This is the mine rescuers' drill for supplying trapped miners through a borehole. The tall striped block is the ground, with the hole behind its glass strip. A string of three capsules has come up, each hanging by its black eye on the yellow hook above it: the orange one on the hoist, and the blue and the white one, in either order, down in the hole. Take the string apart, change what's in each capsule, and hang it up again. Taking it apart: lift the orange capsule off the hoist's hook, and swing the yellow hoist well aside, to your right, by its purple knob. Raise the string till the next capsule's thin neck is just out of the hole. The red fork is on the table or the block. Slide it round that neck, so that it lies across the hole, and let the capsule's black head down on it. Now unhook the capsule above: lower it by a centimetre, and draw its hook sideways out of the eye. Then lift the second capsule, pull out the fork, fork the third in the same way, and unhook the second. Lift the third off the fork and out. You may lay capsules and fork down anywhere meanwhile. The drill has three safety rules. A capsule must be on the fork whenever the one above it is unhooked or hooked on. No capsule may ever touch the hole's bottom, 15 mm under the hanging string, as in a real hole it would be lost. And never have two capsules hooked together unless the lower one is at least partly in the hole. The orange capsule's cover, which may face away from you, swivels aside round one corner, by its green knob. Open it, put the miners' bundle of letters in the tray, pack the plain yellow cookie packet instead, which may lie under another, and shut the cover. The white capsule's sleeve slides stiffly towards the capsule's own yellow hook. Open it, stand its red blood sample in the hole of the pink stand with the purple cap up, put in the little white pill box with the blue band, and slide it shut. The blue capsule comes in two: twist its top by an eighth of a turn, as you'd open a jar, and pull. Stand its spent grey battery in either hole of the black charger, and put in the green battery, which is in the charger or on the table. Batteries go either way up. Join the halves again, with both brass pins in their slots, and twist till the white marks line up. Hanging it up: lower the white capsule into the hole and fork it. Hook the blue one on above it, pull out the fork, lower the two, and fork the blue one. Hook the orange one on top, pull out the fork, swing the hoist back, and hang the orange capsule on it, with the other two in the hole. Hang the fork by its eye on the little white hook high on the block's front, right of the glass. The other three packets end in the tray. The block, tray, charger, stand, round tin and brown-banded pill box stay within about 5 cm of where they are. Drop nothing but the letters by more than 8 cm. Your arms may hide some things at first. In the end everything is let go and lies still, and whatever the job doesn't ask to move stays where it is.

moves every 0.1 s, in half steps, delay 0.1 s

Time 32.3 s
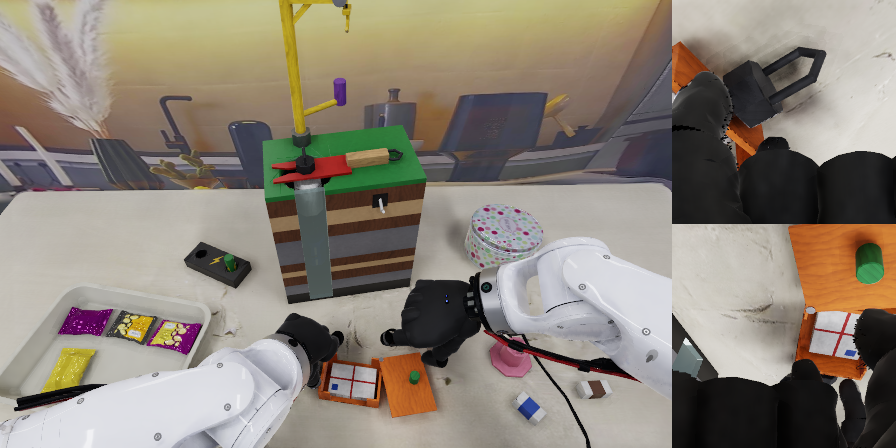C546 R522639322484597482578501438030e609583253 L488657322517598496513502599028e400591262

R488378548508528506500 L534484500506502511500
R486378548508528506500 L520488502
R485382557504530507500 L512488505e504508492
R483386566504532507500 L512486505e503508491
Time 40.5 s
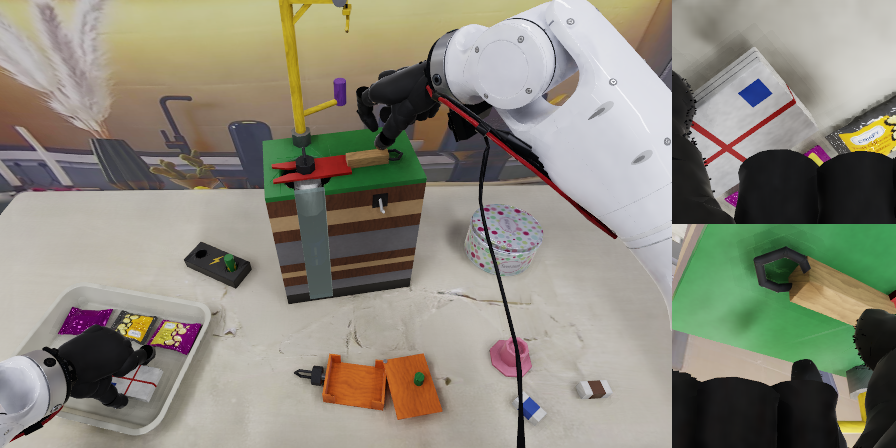C546 R511586377458590493517500401030e584577288 L410657319510599498519500598047e371552235

L504522505
L501504504
L504494507
L504496507
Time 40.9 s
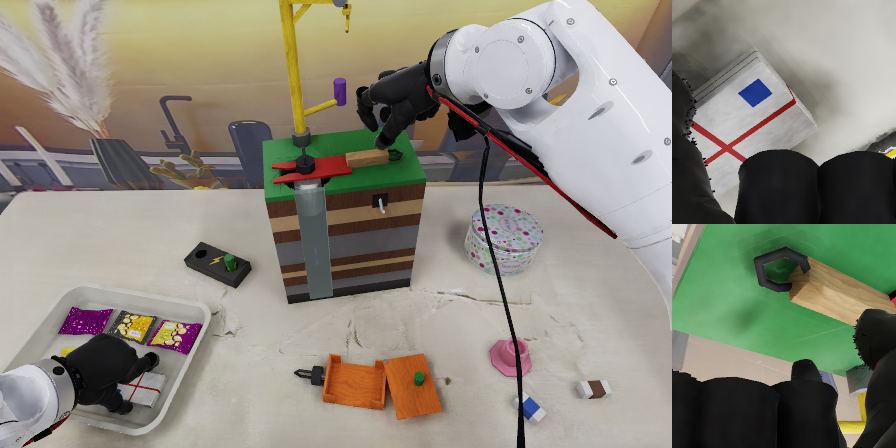C546 R511586377458590493517500401030e584577288 L410663319510599497519501598047e372556236

L504496505
L504496505
L506496506
L504494507
L504494507
L504496507
L504496507
L504494507
L506494506
L506494506
L504494507
L504496507
L504496507
L504494507502502499516
L504494507502502499516
L504494507502500499513
L502494508
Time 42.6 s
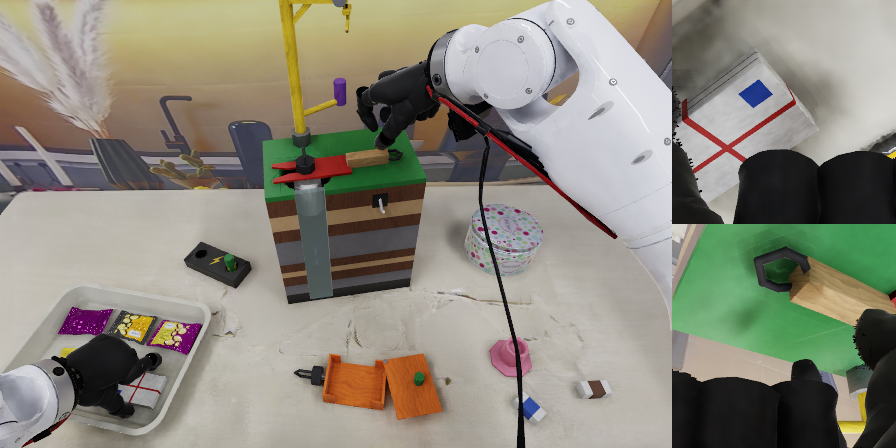C546 R511586377458590493517500401030e584577288 L410663319510599497519501598056e372556236

L502494508
L503494510
L503494510
L503468510
L502442508
L495434516507514502500
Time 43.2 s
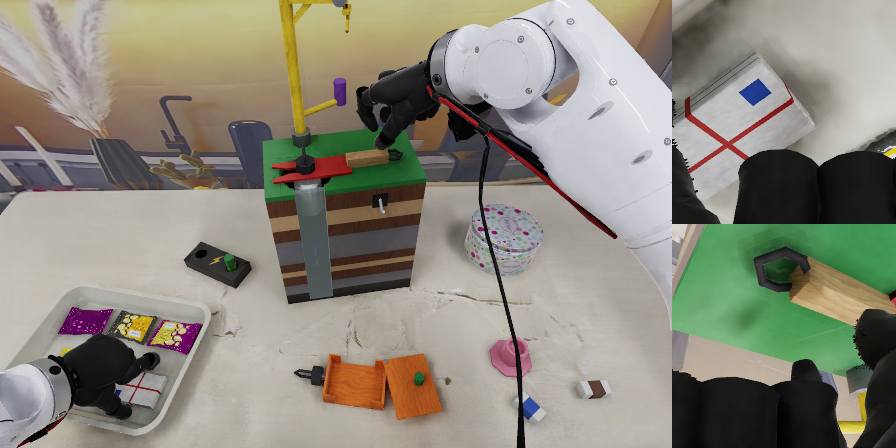C546 R511586377458590493517500401030e584577288 L409660318510599496519502598058e372554236

L487440519509528503500
L467462523513542508500
L454480527516552510500
L447490525514552510500
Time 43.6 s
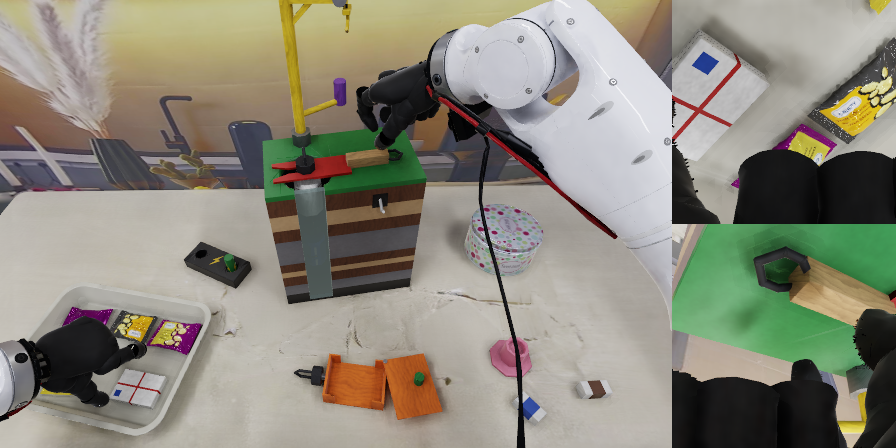C546 R511586377458590493517500401030e584577288 L405652320505600500543498590058e371547235

L446490528514552512500
L448490529514552510500
L448488529516552510500
L448488529516552510500
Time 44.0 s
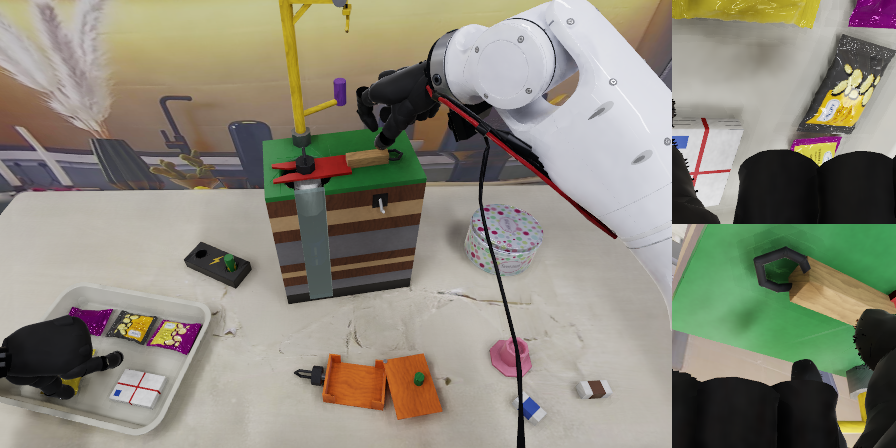C546 R511586377458590493517500401030e584577288 L395652322498600508576496565058e372551237

L448488529514550510500
L451488532515546508500
L455486531515546508500
L467490523510534505500
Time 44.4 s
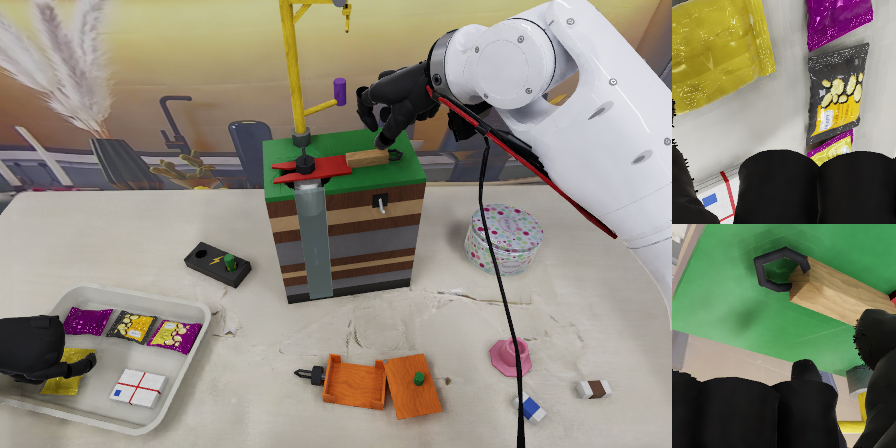C546 R511586377458590493517500401030e584577288 L385651325496598517595499531058e374559243

L477490520508522504500
L490494514505510503500
L501494510
L506496506
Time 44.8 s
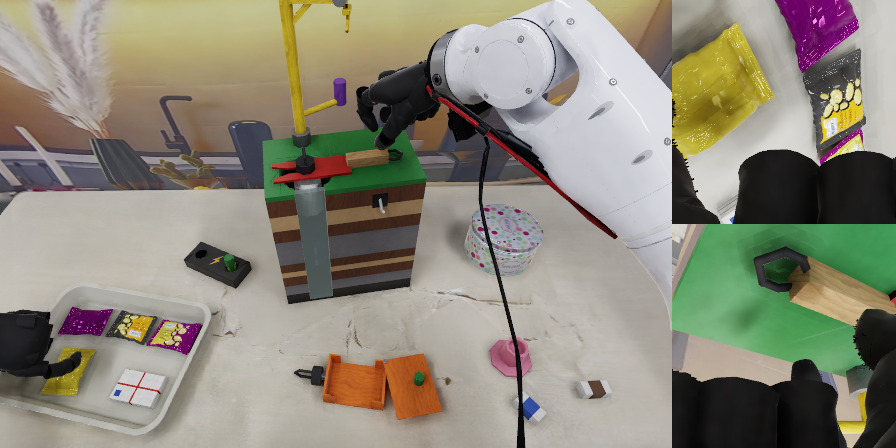C546 R511586377458590493517500401030e584577288 L380650328495598521598501518058e376563248

L506496505
L504496505
L504496505
L506496505
L506496505
L506496505
L504496505
L504496505
L504496505
L506496505
L506496505
L506498505
L504498505
L504498505
L504496505
L503496503
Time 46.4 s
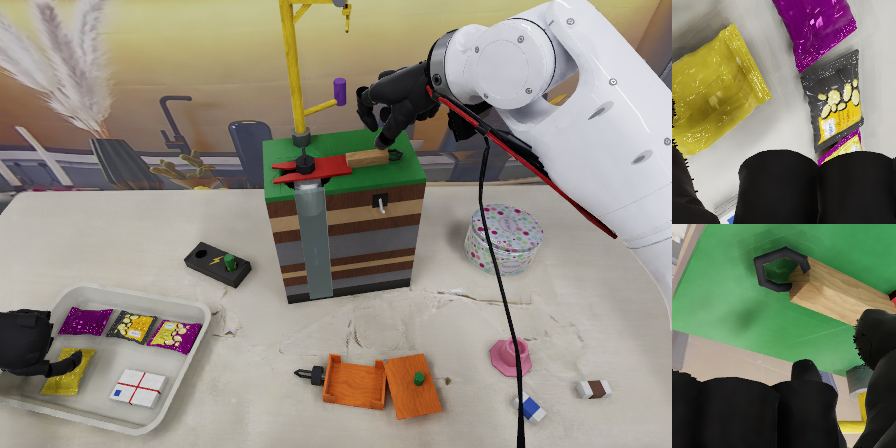C546 R511586377458590493517500401030e584577288 L380650328495597522598501518058e376563249

L505512509501504497500
L505528515
L504536518502504499500
L502536518502504499500
L502534518502504499500
